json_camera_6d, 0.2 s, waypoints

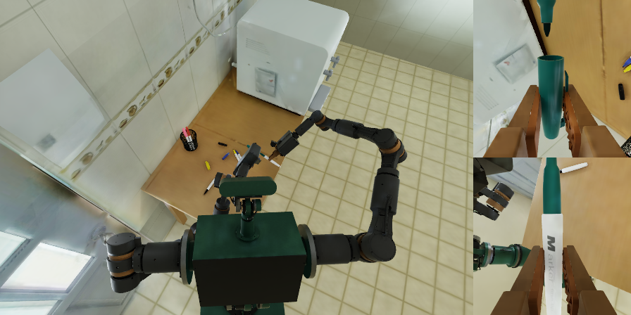R 162 2 1154, -68 67 30, 10 -31 94, 10. L 71 -39 1141, 24 -51 83, -50 67 55, 12. Camera 1204, 1 -49 -87
{"right": {"position": [0.162, 0.002, 1.154], "rotation": [-0.722, -0.676, -0.145, 0.105, -0.314, 0.944], "gripper": 0.010}, "left": {"position": [0.071, -0.039, 1.141], "rotation": [0.831, 0.548, 0.094, -0.502, 0.667, 0.551], "gripper": 0.012}}

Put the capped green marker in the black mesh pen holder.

{"right": {"position": [0.161, 0.003, 1.155], "rotation": [-0.724, -0.674, -0.148, 0.099, -0.314, 0.944], "gripper": 0.000}, "left": {"position": [0.074, -0.037, 1.141], "rotation": [0.832, 0.547, 0.092, -0.501, 0.670, 0.548], "gripper": 0.000}}
